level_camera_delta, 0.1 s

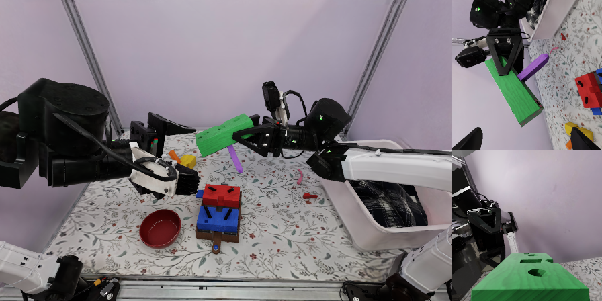R 20 264 377, -97 -21 -11, -17 30 94, 60. L -77 254 297, 72 40 57, -22 91 -36, 86. Camera 649, 0 64 77, 100 1 0

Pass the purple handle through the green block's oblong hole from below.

R515452500482499509459 L496470509495502468499
